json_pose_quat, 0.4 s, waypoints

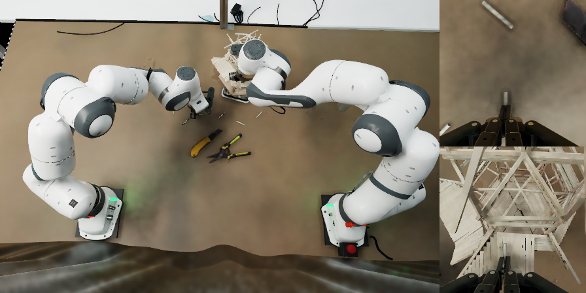R 523 -82 196, 29 3 -96, 12 -99 0, 5. L 445 133 13, 0 0 -100, -99 11 0, 3. Camera -149 -15 1273, 32 2 -95, 3 -100 -1
{"right": {"position": [0.523, -0.082, 0.196], "rotation": [0.006, -0.987, -0.059, -0.148], "gripper": 0.005}, "left": {"position": [0.445, 0.133, 0.013], "rotation": [0.002, 0.666, -0.746, -0.001], "gripper": 0.003}}

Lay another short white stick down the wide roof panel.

{"right": {"position": [0.519, -0.082, 0.202], "rotation": [0.006, -0.987, -0.057, -0.149], "gripper": 0.019}, "left": {"position": [0.445, 0.131, 0.027], "rotation": [0.003, 0.664, -0.748, -0.003], "gripper": 0.000}}
